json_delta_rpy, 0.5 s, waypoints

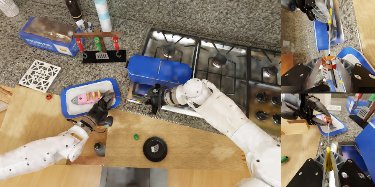R 472 -49 59, 10 74 -67, 99 -13 0, 11. L 484 97 84, 85 -43 -30, -23 20 -95, 38. Camera 174 -56 849, 40 2 -92, 5 -100 0

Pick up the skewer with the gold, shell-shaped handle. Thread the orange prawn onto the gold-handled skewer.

{"right": {"position": {"x": -0.1, "y": 0.0, "z": 0.0}, "grip": 0.00}, "left": {"position": {"x": -1.7, "y": -8.5, "z": -1.9}, "rotation": {"roll": -0.1, "pitch": 0.2, "yaw": -0.2}, "grip": 0.31}}
